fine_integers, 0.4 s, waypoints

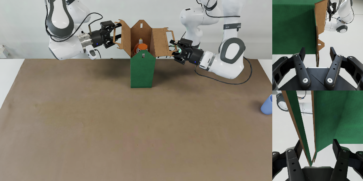R 252 -86 297, -51 86 0, 0 0 -100, 64. L 329 169 257, -50 -86 1, 1 1 100, 65. Camera 1045 -31 878, -58 3 -81, 2 100 2
25217,-8580,29681,-15336,-4174,4171,6352,32872,16914,25658,15190,-4057,-4181,6468

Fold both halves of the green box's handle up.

25272,-8594,29679,-15345,-4159,4299,44,32807,17026,25881,15275,-4063,-4092,3
